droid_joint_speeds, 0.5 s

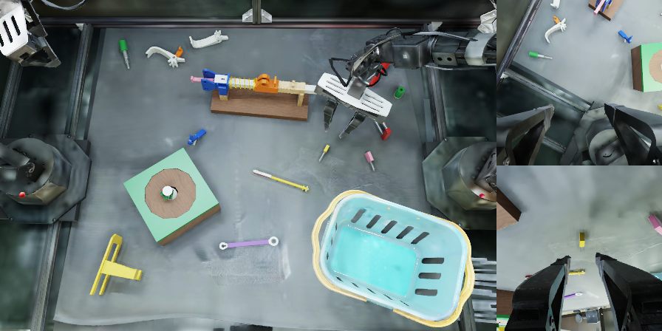R joints -36 1 37 26 55 68, 106 -176 62, -30 19 -94, -48 -88 -2, 25. L joints 64 -39 25 -9 91 33, 162 359 280, 12 -23 -97, -88 -48 1, 61. Camera -248 -5 862, 32 2 -95, 2 -100 -2

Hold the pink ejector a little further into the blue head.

[0.00, 0.00, 0.00, 0.00, 0.00, 0.00, 0.60, 0.00, 0.00, 0.00, 0.00, 0.00, 0.00, 0.00]
